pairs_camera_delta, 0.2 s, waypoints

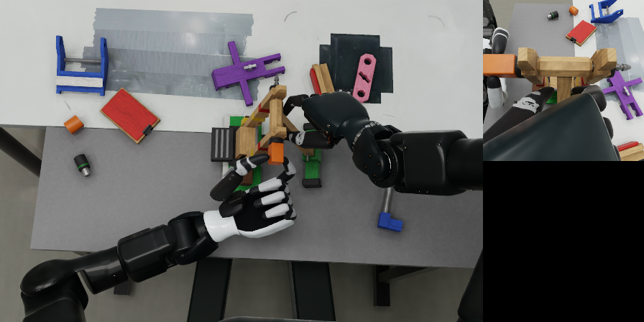R 68 -61 999, -74 14 66, 4 -97 24, 22, tips -12 73 196, -5 114 194, -15 81 136, -37 91 130, -58 103 126. L 54 -4 944, 20 -86 -47, 97 10 23, 19, tips 18 63 195, 27 136 187, 33 95 136, 54 101 128, 77 112 122. Camera 1140, 0 -26 -96

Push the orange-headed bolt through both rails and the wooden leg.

R: position x=+2 y=+1 z=+2 rotation rx=-0.3 ry=+0.4 rz=+0.0 grip=+8 thumb thumb_x=+0 thumb_y=+0 thumb_z=+0 index index_x=+0 index_y=+0 index_z=+0 | L: position x=+0 y=+0 z=+0 grip=+14 thumb thumb_x=-1 thumb_y=-3 thumb_z=-1 index index_x=+0 index_y=+2 index_z=+0
